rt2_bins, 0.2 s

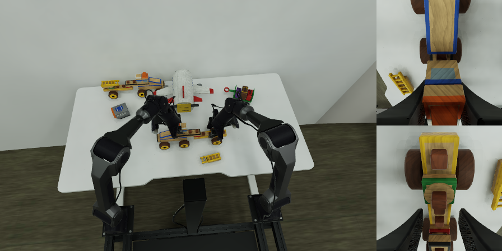R 344 -117 81, 0 36 -93, -100 -2 -1, 43. L 342 30 132, 1 -34 -94, 100 3 0, 31. Camera -145 19 1007, 50 -3 -87, -7 -100 -1

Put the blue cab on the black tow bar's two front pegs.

0 128 128 128 128 128 128 144 128 128 128 128 128 128 255
